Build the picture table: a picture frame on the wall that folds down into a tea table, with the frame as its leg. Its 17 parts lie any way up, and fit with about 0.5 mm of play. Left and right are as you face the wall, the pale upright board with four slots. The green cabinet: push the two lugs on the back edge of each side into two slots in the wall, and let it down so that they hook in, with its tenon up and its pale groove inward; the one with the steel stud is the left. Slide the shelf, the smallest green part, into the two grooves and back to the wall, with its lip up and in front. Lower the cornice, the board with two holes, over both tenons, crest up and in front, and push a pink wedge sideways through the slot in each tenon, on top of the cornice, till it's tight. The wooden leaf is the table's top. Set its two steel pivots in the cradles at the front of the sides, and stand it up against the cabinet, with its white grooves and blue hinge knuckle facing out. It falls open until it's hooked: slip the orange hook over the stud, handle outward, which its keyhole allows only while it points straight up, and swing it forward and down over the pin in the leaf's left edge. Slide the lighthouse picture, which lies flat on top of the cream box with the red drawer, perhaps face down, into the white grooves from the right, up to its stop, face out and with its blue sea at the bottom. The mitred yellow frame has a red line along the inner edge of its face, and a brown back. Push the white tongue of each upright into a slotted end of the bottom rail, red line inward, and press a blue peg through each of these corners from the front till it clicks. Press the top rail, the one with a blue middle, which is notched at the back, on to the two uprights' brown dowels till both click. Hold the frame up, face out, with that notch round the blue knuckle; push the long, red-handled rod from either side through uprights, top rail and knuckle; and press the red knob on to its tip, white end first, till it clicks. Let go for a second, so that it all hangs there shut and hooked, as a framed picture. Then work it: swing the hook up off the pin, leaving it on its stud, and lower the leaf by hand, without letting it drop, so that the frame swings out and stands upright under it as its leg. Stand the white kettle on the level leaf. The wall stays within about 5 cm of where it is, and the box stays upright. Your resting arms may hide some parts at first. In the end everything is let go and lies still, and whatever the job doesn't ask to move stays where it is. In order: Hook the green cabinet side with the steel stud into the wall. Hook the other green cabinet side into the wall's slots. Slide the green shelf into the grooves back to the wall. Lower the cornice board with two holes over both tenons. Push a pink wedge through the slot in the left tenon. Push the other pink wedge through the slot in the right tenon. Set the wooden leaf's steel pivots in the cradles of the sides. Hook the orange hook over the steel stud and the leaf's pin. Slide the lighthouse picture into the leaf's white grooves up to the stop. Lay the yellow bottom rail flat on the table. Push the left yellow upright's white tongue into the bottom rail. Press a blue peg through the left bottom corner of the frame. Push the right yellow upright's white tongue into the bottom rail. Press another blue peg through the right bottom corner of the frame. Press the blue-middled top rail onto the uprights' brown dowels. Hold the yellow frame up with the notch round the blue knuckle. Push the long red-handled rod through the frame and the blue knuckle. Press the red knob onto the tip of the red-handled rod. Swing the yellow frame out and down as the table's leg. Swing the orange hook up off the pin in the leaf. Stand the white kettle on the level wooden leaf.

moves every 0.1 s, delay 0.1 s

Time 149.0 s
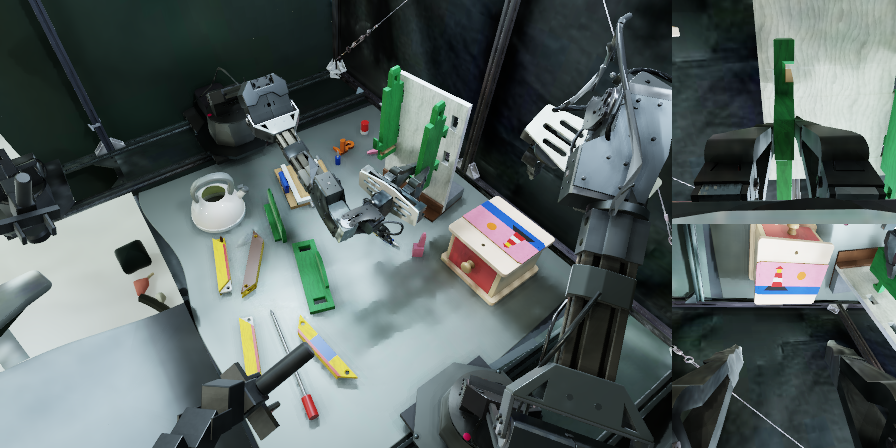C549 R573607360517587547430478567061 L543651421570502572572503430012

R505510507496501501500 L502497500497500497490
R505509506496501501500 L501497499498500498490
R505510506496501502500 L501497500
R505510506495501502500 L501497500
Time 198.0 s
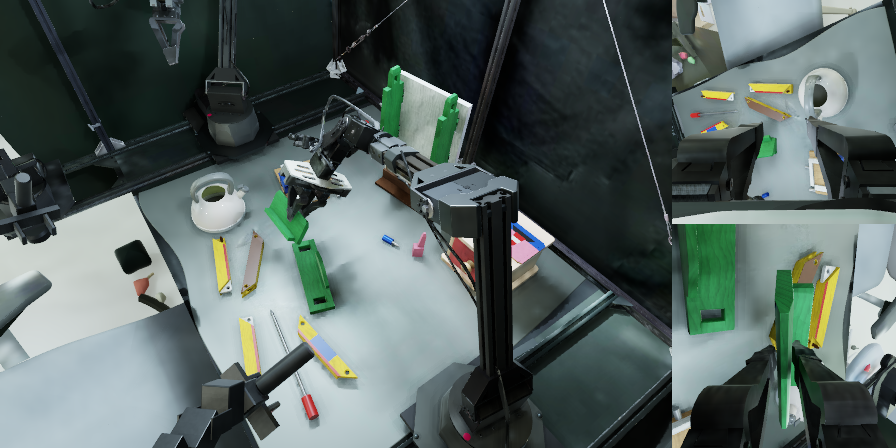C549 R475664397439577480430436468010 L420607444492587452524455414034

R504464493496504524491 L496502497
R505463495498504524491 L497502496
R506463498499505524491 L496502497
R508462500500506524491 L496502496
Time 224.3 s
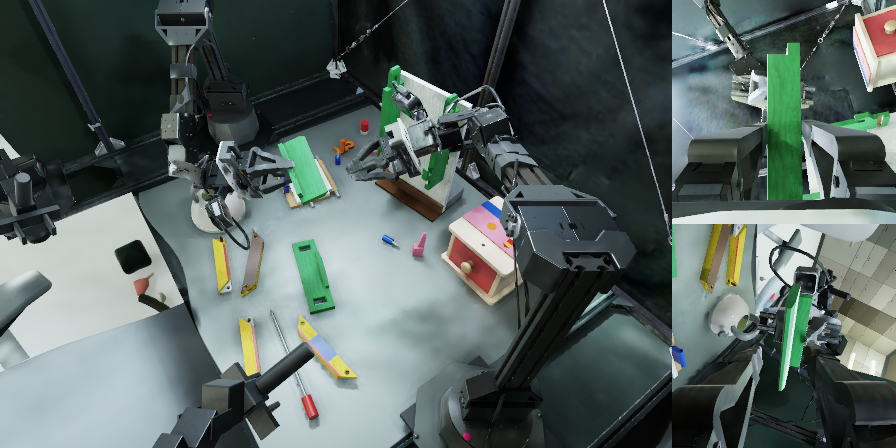C549 R506629391410544500460419456031 L480633398597486480481406472025

R538497491510501480500
R539497491510502480500
R541496492509504480500
R542496492509504479500
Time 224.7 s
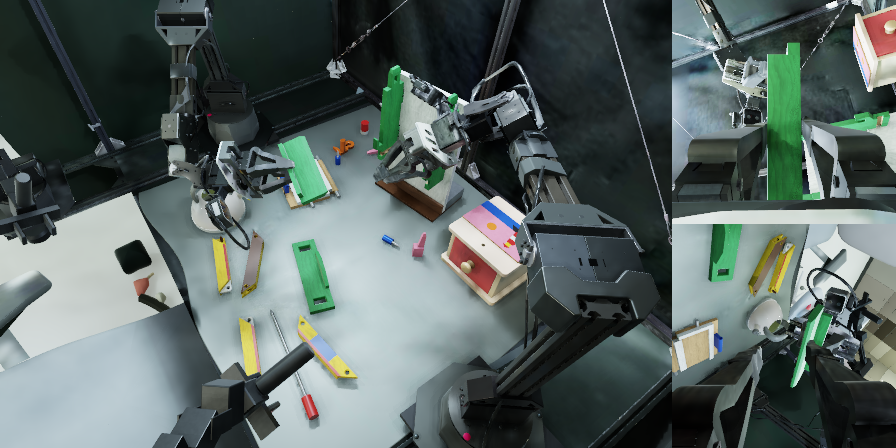C549 R519628386423564508443437448031 L480633398597486480481406472025

R543495492508505479500
R543494492508506479500
R529496497505505486500
R529495496504505487500
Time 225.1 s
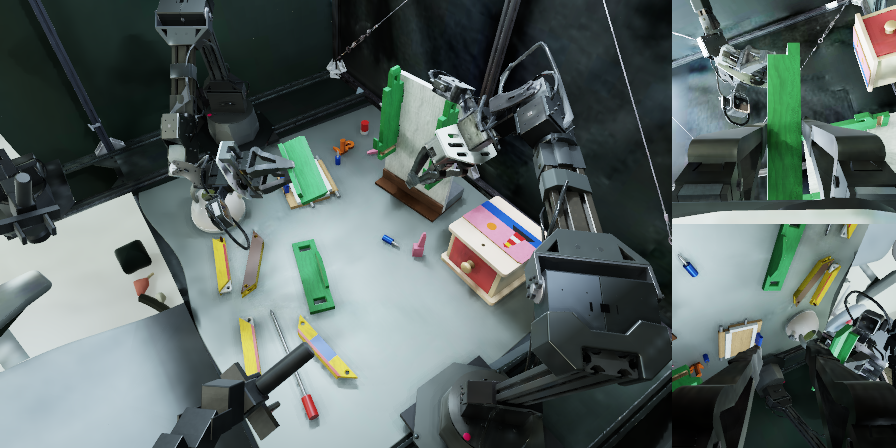C549 R532626382440578518428457445031 L480633398597486480481406472025

R534495494504506485500
R529495497504505488500
R531494495504506487500
R535493493504507485500
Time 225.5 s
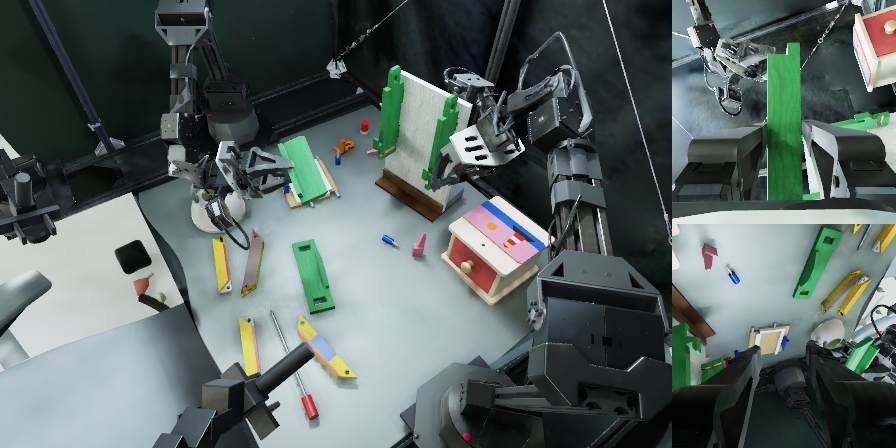C549 R541624379453585525420472447031 L480633398597486480481406472025

R529493495504506488500
R530492494503507487500
R534492491503508485500
R529492494503507488500
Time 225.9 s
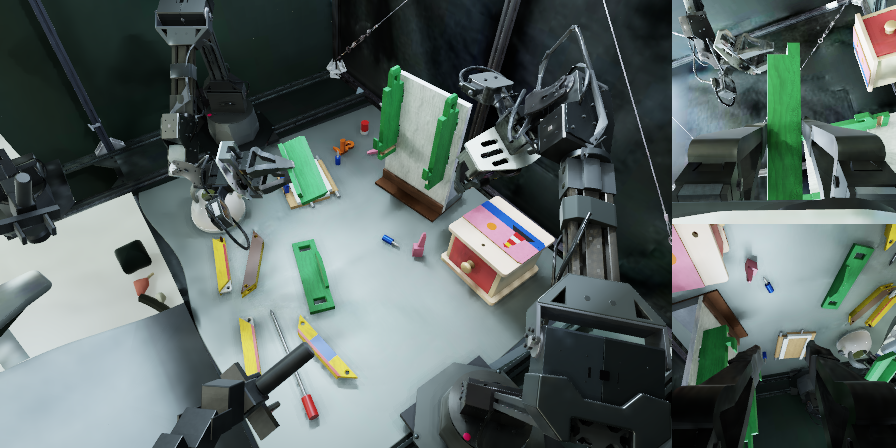C549 R551621375470590532414489451031 L480633398597486480481406472025

R531491492503508488500
R535489489503509486500
R530490491503508488500
R530489489502508487500
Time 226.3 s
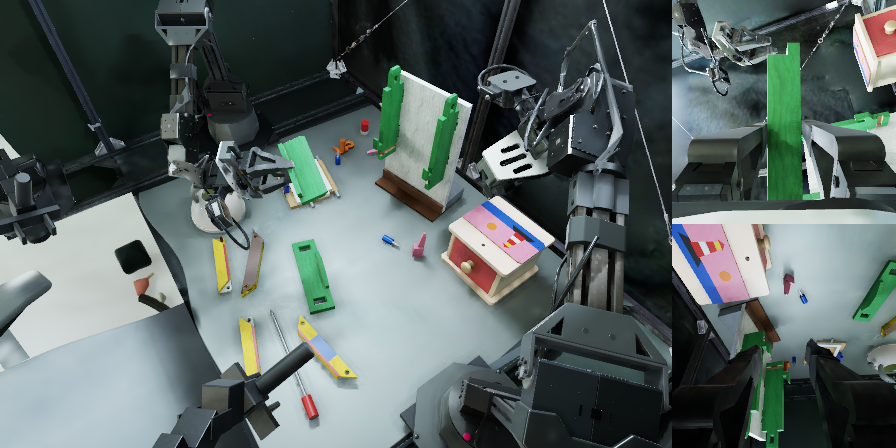C549 R561617370486591539409504458031 L480633398597486480481406472025

R530490489502508487500
R530489489502508488500
R521493496501506492500
R517494497500505494500
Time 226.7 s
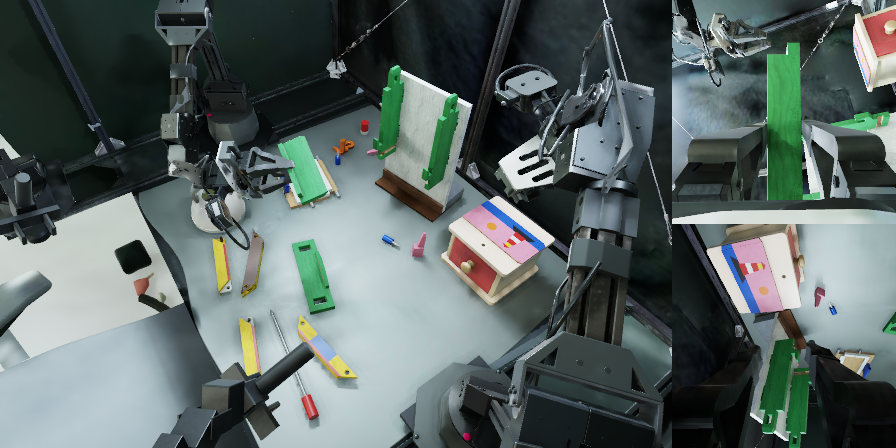C549 R569613364501591542408517465031 L480633398597486480481406472025

R516495497500505494500
R516494496501505494500
R515495498501505495500
R513497500500505496500
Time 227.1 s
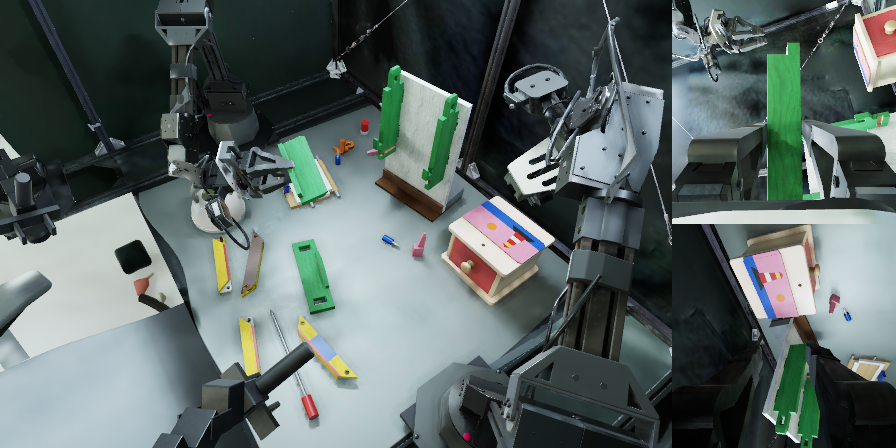C549 R572611361508590544408524469031 L480633398597486480481406472025

R513498501499504496500
R512498501499504497500
R512497501500504497500
R512498500500504497500
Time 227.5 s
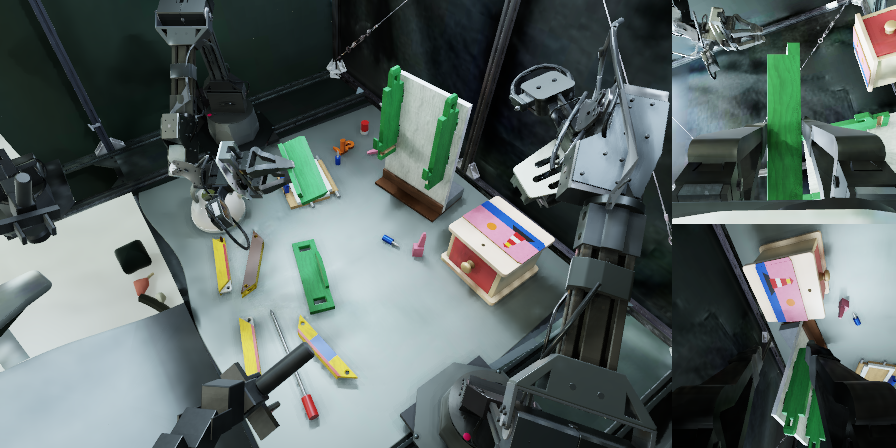C549 R574610360513589544408527471031 L480633398597486480481406472025

R510499503500503498500
R508500505
R507501506
R506501506
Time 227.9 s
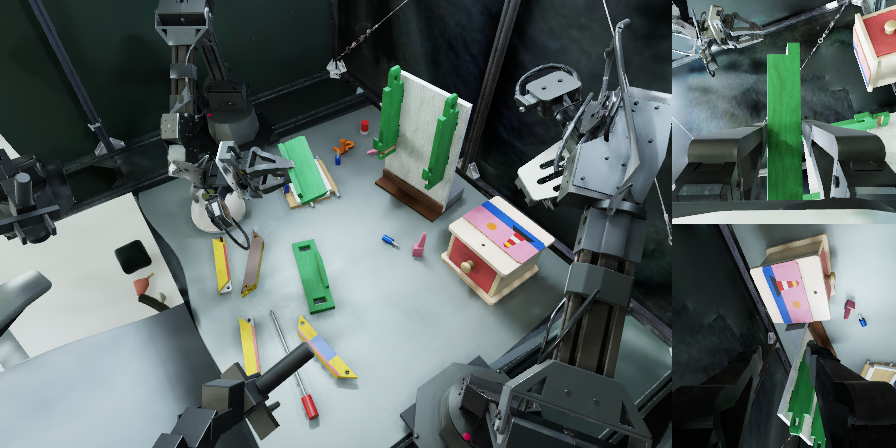C549 R575609359515588545408529473031 L480633398597486480481406472025

R506501506
R506501507
R505502507
R505501507
R506501506
R506501506
R505502507
R505501506
R506501506
R506501506 L513508504498497502490
R505502507 L525515508496494503490
R505502507 L536522512494491504490
R505502507 L530518510495492504490
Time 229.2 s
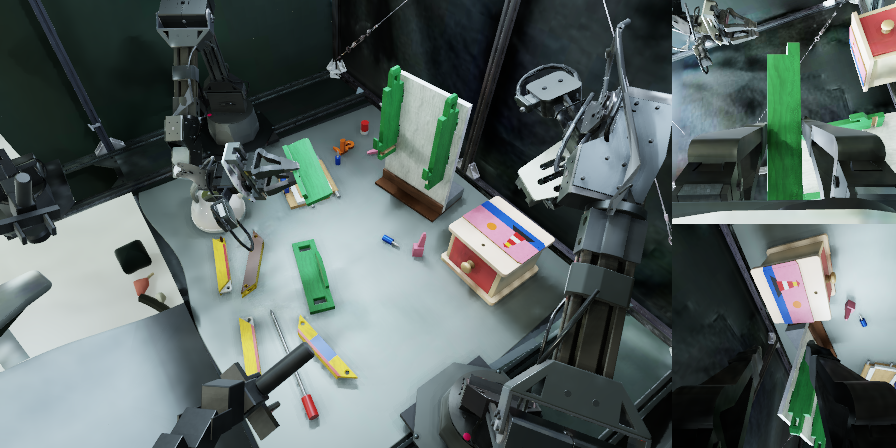C549 R575609359515588545408529473031 L486636400598488485484405474025

R505502507 L530519511495492504490
R505502507 L530521511494492504490
R506502507 L535524515494491504490
R506502507 L529519513495492503490
